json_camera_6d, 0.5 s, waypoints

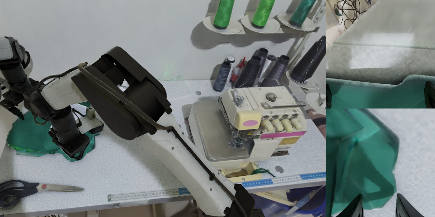R -265 133 694, -7 67 74, 78 50 -38, 34. L -454 -2 798, -8 66 75, 51 -62 60, 93. Camera 654, 8 -66 -75
{"right": {"position": [-0.265, 0.133, 0.694], "rotation": [0.628, -0.544, 0.557, 0.775, 0.504, -0.381], "gripper": 0.034}, "left": {"position": [-0.454, -0.002, 0.798], "rotation": [-0.854, -0.434, 0.287, 0.514, -0.617, 0.596], "gripper": 0.093}}

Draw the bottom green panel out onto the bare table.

{"right": {"position": [-0.261, 0.133, 0.690], "rotation": [0.629, -0.548, 0.551, 0.774, 0.510, -0.376], "gripper": 0.034}, "left": {"position": [-0.455, 0.020, 0.812], "rotation": [-0.855, -0.426, 0.295, 0.512, -0.607, 0.608], "gripper": 0.093}}
